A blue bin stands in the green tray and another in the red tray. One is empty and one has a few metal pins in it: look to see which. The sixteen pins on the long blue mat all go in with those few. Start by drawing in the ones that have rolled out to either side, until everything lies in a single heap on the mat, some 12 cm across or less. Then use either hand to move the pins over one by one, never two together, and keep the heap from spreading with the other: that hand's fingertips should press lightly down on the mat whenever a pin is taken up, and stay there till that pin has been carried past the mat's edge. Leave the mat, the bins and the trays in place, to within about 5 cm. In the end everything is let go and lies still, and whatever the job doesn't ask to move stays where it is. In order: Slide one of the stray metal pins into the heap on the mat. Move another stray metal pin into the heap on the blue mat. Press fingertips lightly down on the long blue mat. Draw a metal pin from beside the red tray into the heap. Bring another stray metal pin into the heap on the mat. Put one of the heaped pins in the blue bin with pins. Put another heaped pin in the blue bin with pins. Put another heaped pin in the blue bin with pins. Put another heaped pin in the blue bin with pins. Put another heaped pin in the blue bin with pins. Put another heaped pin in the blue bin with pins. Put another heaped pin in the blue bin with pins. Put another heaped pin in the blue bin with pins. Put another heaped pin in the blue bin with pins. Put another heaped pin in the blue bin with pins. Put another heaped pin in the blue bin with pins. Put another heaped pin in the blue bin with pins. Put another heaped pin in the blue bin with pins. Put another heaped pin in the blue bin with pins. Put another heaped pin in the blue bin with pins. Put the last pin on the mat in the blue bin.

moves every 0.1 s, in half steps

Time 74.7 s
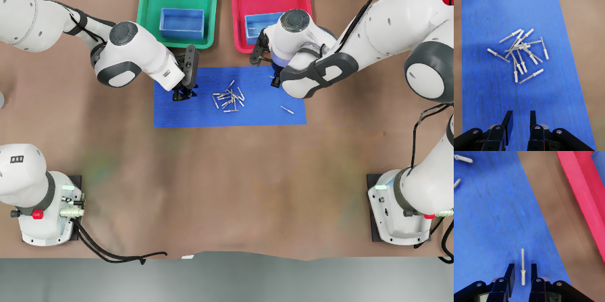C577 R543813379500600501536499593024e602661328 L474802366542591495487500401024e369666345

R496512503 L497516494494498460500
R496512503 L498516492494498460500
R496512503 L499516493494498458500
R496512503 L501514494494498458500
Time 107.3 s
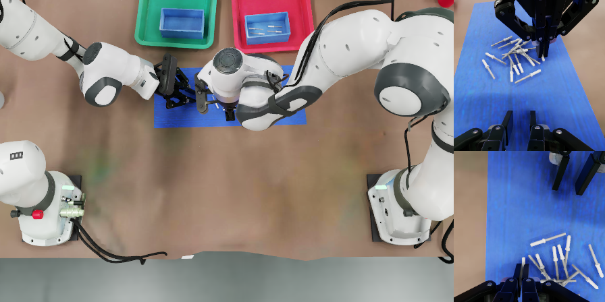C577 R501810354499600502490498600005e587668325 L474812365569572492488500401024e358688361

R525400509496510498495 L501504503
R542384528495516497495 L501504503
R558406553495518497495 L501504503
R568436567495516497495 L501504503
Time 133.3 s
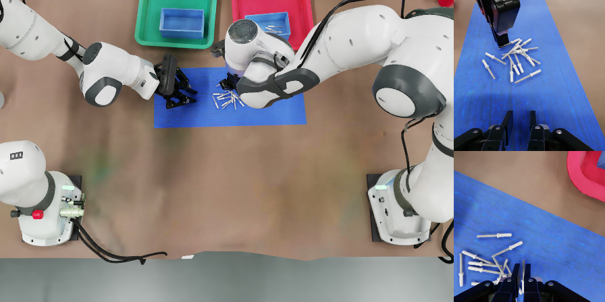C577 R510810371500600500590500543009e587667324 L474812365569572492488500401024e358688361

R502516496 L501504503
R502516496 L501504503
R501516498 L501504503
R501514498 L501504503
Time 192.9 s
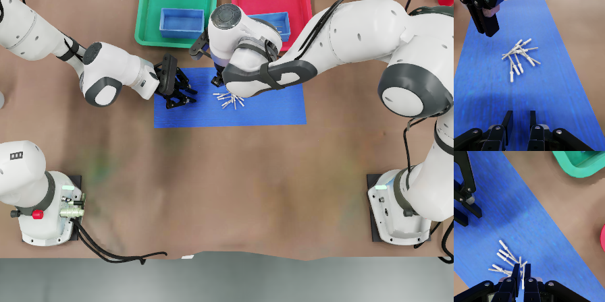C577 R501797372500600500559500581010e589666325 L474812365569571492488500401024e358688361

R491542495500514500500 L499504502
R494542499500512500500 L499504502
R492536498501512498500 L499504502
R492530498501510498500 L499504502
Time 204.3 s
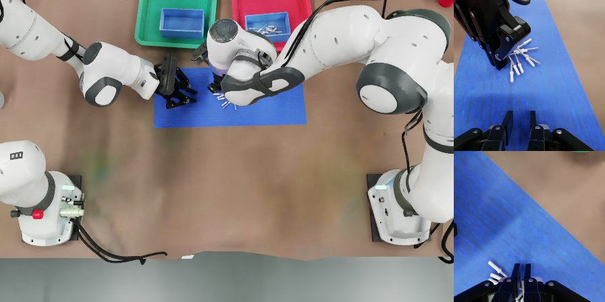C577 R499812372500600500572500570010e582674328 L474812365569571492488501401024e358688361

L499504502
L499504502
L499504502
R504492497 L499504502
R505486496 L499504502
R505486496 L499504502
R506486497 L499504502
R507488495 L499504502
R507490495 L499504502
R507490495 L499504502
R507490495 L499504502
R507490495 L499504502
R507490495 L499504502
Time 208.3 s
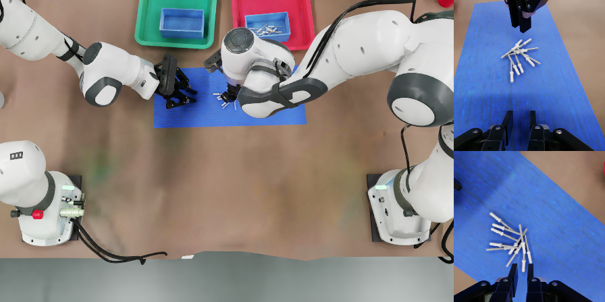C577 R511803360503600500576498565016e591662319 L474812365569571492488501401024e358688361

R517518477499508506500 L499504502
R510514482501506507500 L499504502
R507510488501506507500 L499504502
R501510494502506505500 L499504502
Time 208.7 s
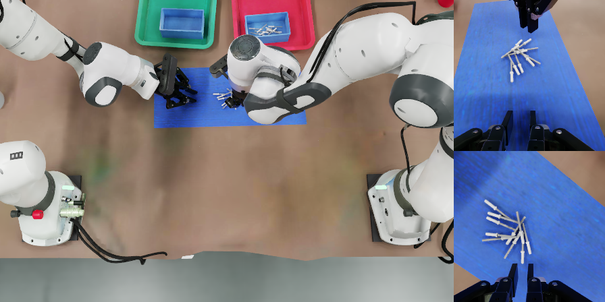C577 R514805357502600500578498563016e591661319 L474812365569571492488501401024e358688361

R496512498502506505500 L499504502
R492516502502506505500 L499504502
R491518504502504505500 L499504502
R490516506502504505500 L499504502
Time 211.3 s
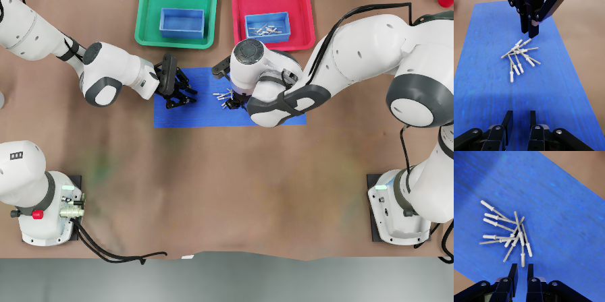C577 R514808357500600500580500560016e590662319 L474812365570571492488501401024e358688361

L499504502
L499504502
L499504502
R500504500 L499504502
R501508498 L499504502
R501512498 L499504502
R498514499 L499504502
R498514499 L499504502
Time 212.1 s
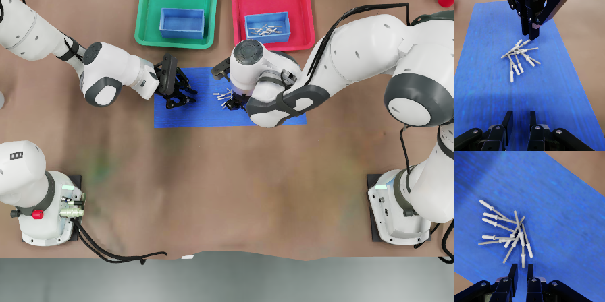C577 R514810357500600500580500560016e589663320 L474812365570571492488501401024e358688361

R499512502 L499504502
R499510502 L499504502
R499508502 L499504502
R499508502 L499504502
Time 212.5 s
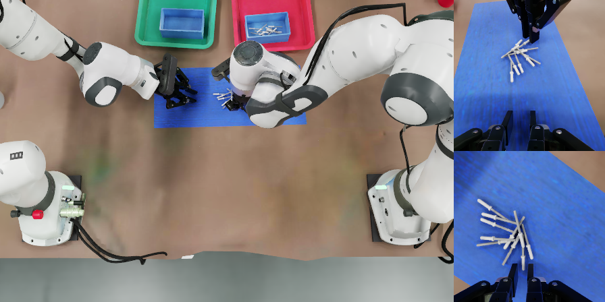C577 R514811357500600500580500560016e589663320 L474812365570571492488501401024e358688361

R499508502 L499504502
R499506502 L499504502
R499504502 L499504502
R500502504 L499504502
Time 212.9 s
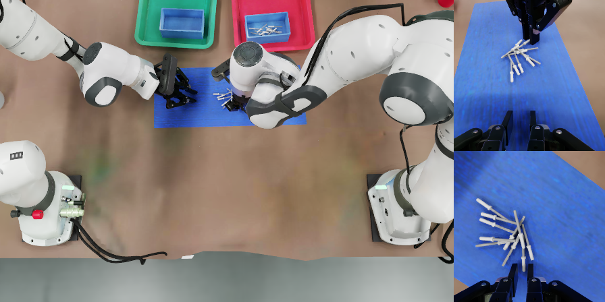C577 R513812357500600500580500560016e588664320 L474812365570571492488501401024e358688361

R500500504 L499504502
L499504502
L499504502
L499504502
L499504502
L499504502
L499504502
L499504502
L499504502
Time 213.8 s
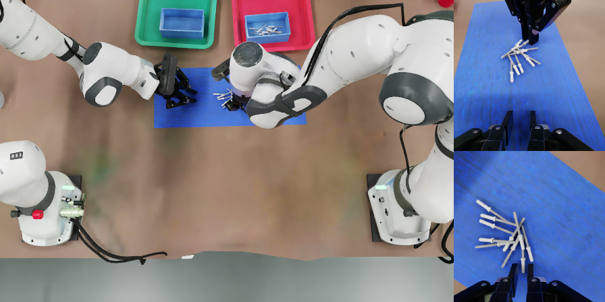C577 R513812357500600500580500560016e588664321 L474812365570571492488501401024e358688361

L499504502
R500504500 L499504502
R501506498 L499504502
R501506498500500500484 L499504502
R500504500500500500484 L499504502
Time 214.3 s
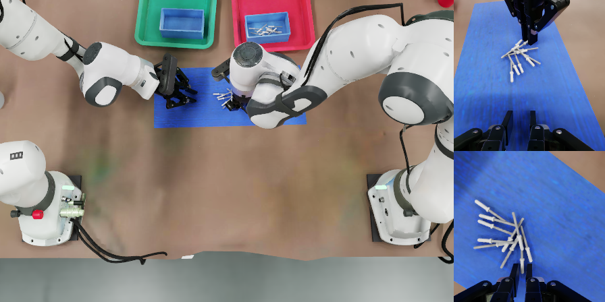C577 R514813357500600500580500560009e588664321 L474812365570571492488501401024e358688361

R499504497500500500487 L499504502
R497502496500500500495 L499504502
R497502496500500500495 L499504502
R497502496498500499495 L499504502
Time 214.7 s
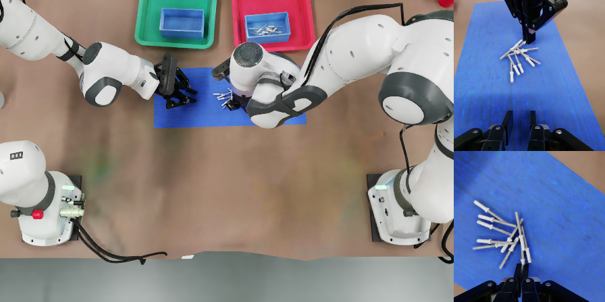C577 R514813357500600501580500560004e588664321 L474812365570571492488501401024e358688361

R497502496 L499504502
R497502496 L499504502
R497502496 L499504502
R497502496 L499504502
R504488493 L499504502
R508474490 L499504502
R509458489 L499504502
R510442490 L499504502
R513428489 L499504502
R517420489 L499504502
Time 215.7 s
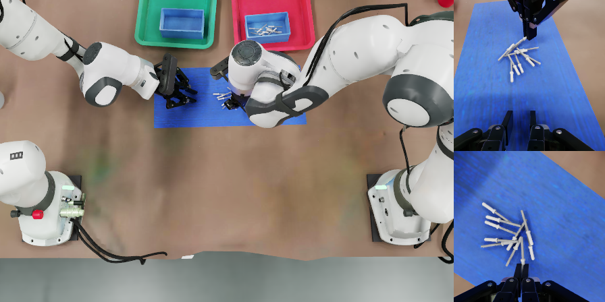C577 R512808357500600501580499560004e590662319 L474812365570571492488501401024e358688361

R522418489 L499504502
R526420489 L499504502
R529432489 L499504502
R530442487 L499504502
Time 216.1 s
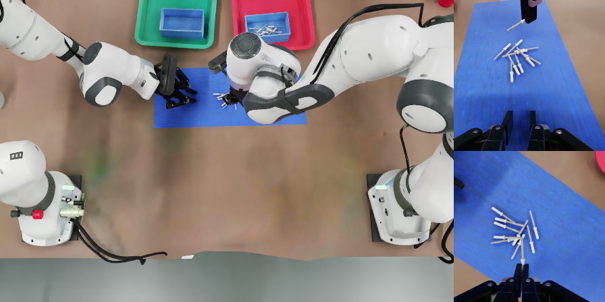C577 R512799357500600501581499559004e593659316 L474812365570571492488501401024e358688361

R527464488 L499504502
R525482488 L499504502
R521496491496496500495 L499504502
R518502492496496500495 L499504502
R515506494496496500495 L499504502
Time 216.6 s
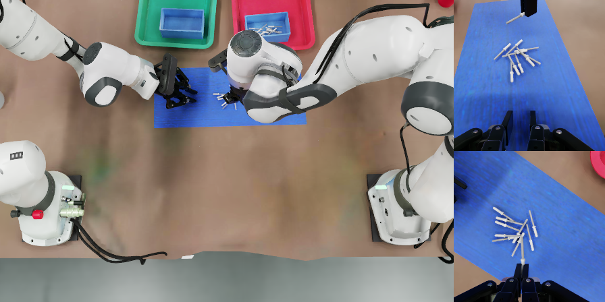C577 R512797357500600502581499558004e594658315 L474812365570571492488501401024e358688361

R512506495 L499504502
R511504497 L499504502
R510500499 L499504502
R507498499 L499504502
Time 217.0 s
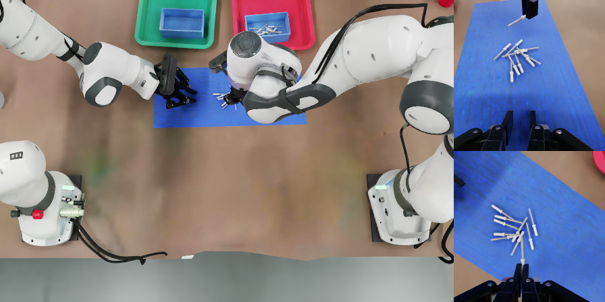C577 R512799357501600501581499558004e594658315 L474812365570571492488501401024e358688361

R507496499 L499504502
R507496499 L499504502
R507496499 L499504502
R507496499 L499504502
R507496499 L499504502
R507496499 L499504502
R505496498 L499504502
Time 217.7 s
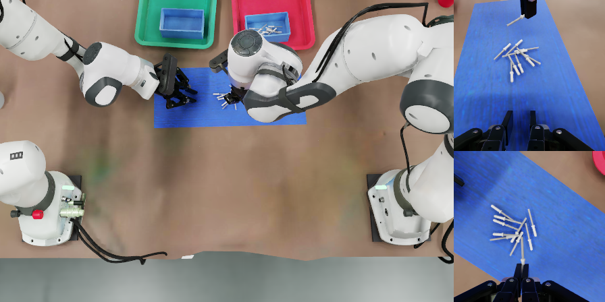C577 R513799358500600500580499560004e594658315 L474812365570571492488501401024e358688361

R505496496 L499504502
R505498496 L499504502
R504498493 L499504502
R504498493 L499504502
R505484498500492500495 L499504502
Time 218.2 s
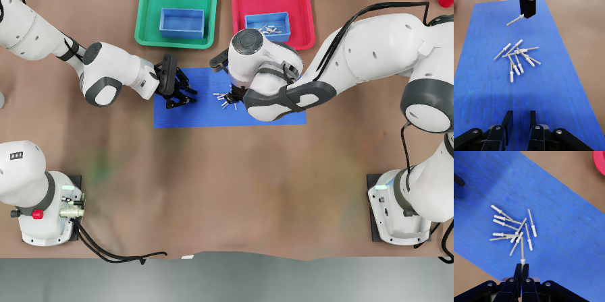C577 R513798358500600500580500560004e594658316 L474812365570571492488501401024e358688361

R508472507500486500495 L499504502
R517468535500484500495 L499504502
R525464562501482498495 L499504502
R528468566501486498495 L499504502
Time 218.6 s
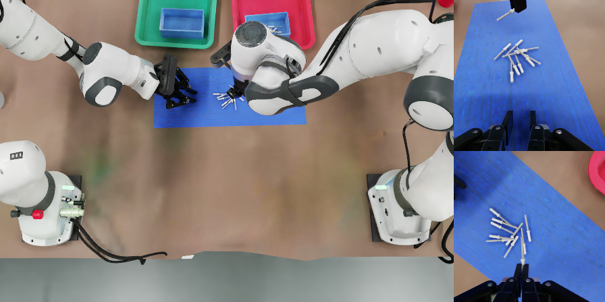C577 R515796363499600500575500567004e596657316 L474812365570571492488501401024e358688361

R529472576501486498495 L499504502
R528476577499486497495 L499504502
R529480584499486497495 L499504502
R521484566499490497495 L499504502
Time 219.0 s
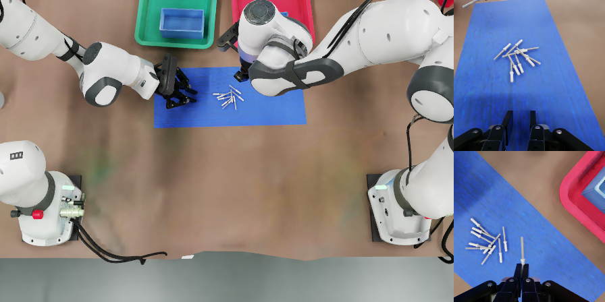C577 R519792375499600501570500572004e599657319 L474812365570571492488501401024e358688361

R519490570499490497495 L499504502
R518494574497488496495 L499504502
R520494584497488496495 L499504502
R515496572497490496495 L499504502
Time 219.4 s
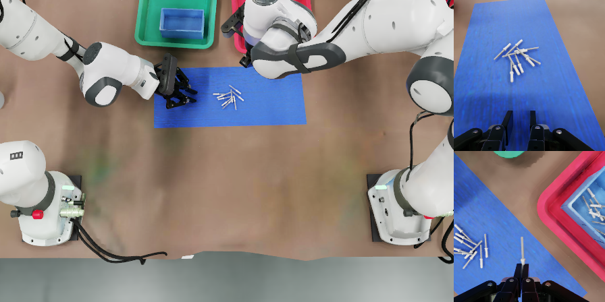C577 R523791386499600501566500575004e600659322 L474812365570571492488501401024e358688361

R517498576496490498495 L499504502
R517498580498488499495 L499504502
R520496589499488497495 L499504502
R515496572499490497495 L499504502
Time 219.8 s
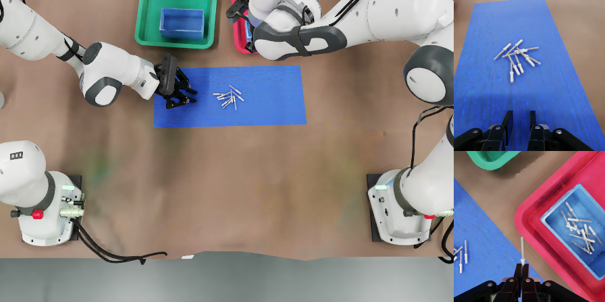C577 R526790397499600501561500579004e601661327 L474812365570571492488501401024e358688361

R516498575497490496495 L499504502
R517502580497488496495 L499504502
R520502591499486497495 L499504502
R516504578499490497495 L499504502
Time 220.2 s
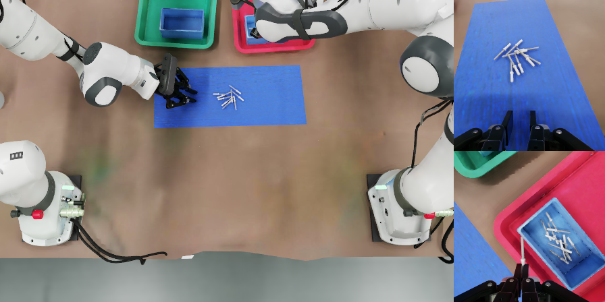C577 R530789408499600501557500582004e602664332 L474812365570571492488501401024e358688361

R516522578499490497495 L499504502
R515536577499488497495 L499504502
R515544577500486496495 L499504502
R511540563500488496495 L499504502
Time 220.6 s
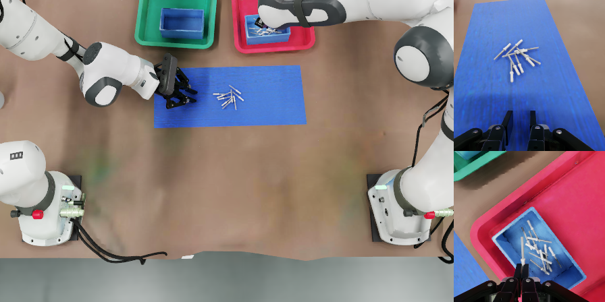C577 R532793418498600500552501585004e602669337 L474812365570571492488501401024e358688361

R507544545501490494495 L499504502
R502544526501492494495 L499504502
R500544516501492494495 L499504502
R499540513503492495496 L499504502
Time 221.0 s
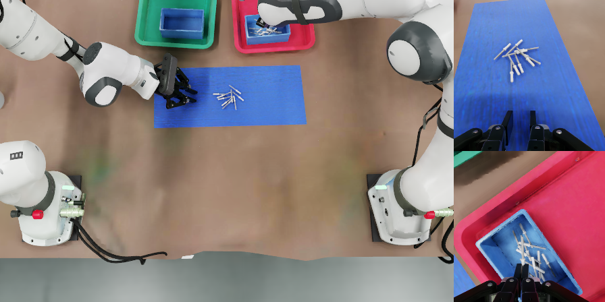C577 R533799420498600498549503587004e601674341 L474812365570571492488501401024e358688361

R498534515505494496495 L499504502
R498528517505494496496 L499504502
R498520517505496496495 L499504502
R497518519506496497495 L499504502
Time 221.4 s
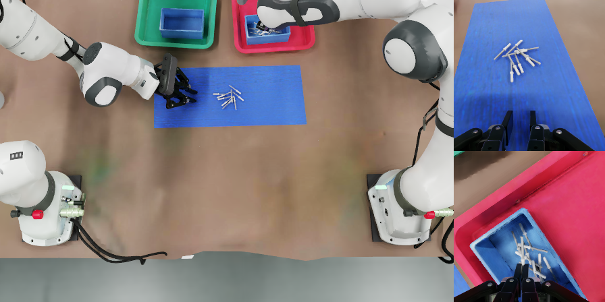C577 R533803420499600497548503588004e600676343 L474812365570571492488501401024e358688361

R498518517506498497495 L499504502
R498522517506498497495 L499504502
R500522516506498497495 L499504502
R499518518506498497495 L499504502
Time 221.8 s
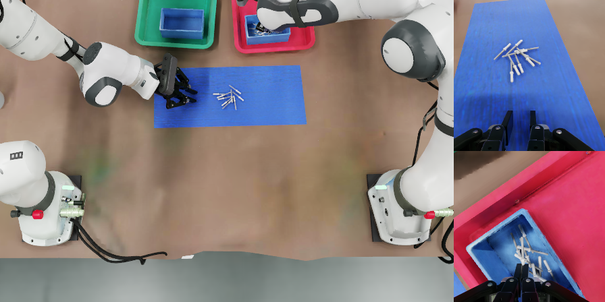C577 R533805420498600497548503588004e600677344 L474812365570571492488501401024e358688361

R499512518506498497495 L499504502
R499506518506498497495 L499504502
R500504516507498495495 L499504502
R500502516507498495495 L499504502
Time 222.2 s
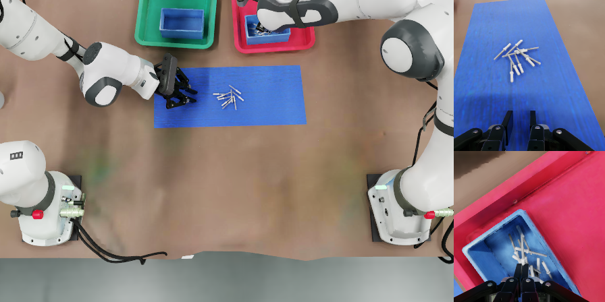C577 R533806421498600498547502588004e600678344 L474812365570571492488501401024e358688361

R498504512505500496496 L499504502
R497504510 L499504502
R498504508 L499504502
R498504508 L499504502
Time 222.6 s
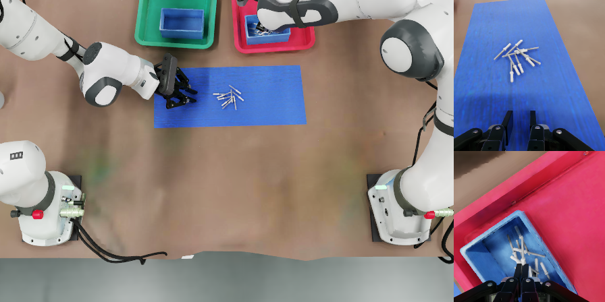C577 R533806422499600498547502588004e600678344 L474812365570571492488501401024e358688361

R499504506 L499504502
R499504506 L499504502
R499504506 L499504502
R499504506 L499504502
R499502506 L499504502
R497502505 L499504502
R497502505 L499504502
R498502504 L499504502
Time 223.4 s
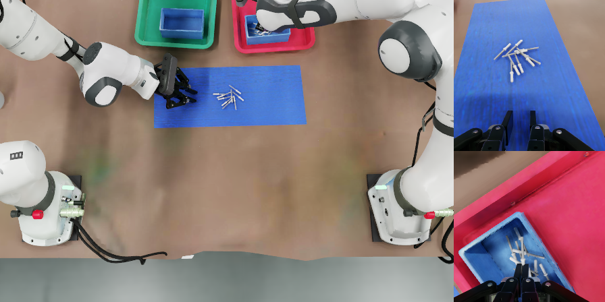C577 R533806422499600499546501589004e599678344 L474812365570571492488501401024e358688361

L499504502
L499504502
L499504502
R499500502501502498514 L499504502
R499500502501502498508 L499504502
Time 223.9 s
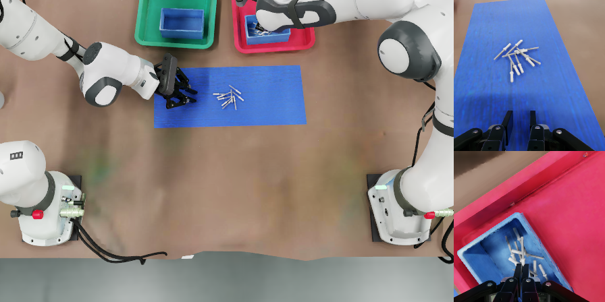C577 R533806422500600500546501589010e599678344 L474812365570571492488501401024e358688361

R499500502501502498508 L499504502
L499504502
L499504502
L499504502
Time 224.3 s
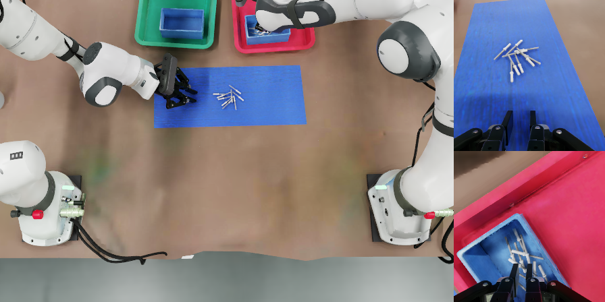C577 R533806422500600500546500589013e598678344 L474812365570571492488501401024e358688361

L499504502
L499504502
L499504502
L499504502
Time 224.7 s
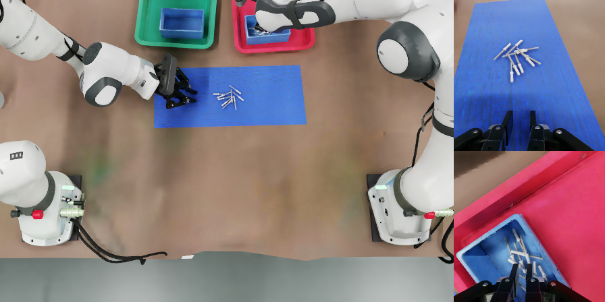C577 R533806422500600500547500588013e598678344 L474812365570571492488501401024e358688361

L499504502
L499504502
R502486496 L499504502
R502472496 L499504502
R504440493500502500500 L499504502
R506410489500504500500 L499504502
